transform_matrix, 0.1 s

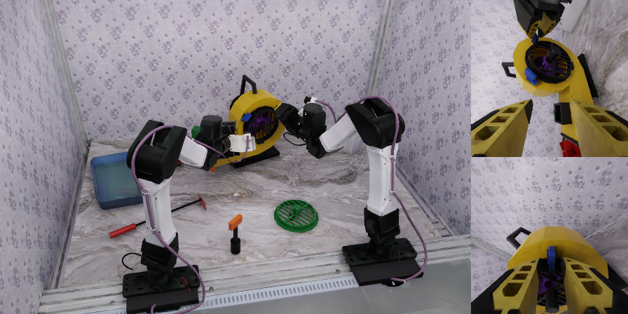R 491 -132 222, 95 30 1, 19 -59 -78, 26. L 403 40 197, 78 -57 -25, -36 -8 -93, 52. Camera -735 226 941, 80 -13 -58, -16 -99 0
right matrix: 0.233 0.191 0.954 0.491 -0.750 -0.590 0.301 -0.132 0.620 -0.785 0.006 0.222; gripper: 0.026
left matrix: -0.514 -0.356 0.781 0.403 -0.817 -0.077 -0.572 0.040 0.263 -0.931 -0.251 0.197; gripper: 0.052

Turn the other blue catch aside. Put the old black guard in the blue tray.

right matrix: 0.233 0.191 0.954 0.491 -0.749 -0.589 0.301 -0.132 0.620 -0.785 0.006 0.222; gripper: 0.027
left matrix: -0.569 -0.174 0.804 0.395 -0.817 0.009 -0.576 0.014 0.093 -0.985 -0.147 0.191
